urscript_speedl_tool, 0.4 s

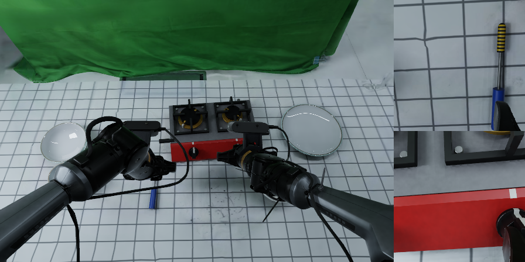R 116 625 289, -6 81 58, 100 6 2, 9. L -115 572 210, 0 99 17, 100 0 -4, 29. Camera 676, 0 87 49, 100 0 0

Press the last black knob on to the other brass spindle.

speedl(in_tool([-0.001, -0.002, -0.001, 0.01, 0.00, -0.01]), a=5) # right
rq_move(157) # right
speedl(in_tool([0.000, 0.000, 0.000, 0.00, 0.00, 0.00]), a=5) # left
rq_move(181) # left
